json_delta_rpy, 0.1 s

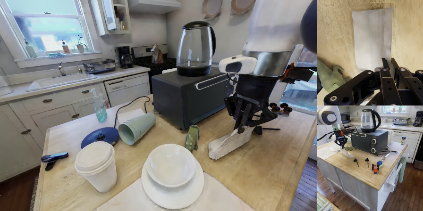R 464 46 101, 2 1 -100, -96 27 -2, 8. Camera 379 410 351, 71 -53 -47, -63 -78 -7

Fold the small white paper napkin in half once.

{"arm": {"position": {"x": 2.7, "y": -0.8, "z": -1.5}, "grip": 0.00}}
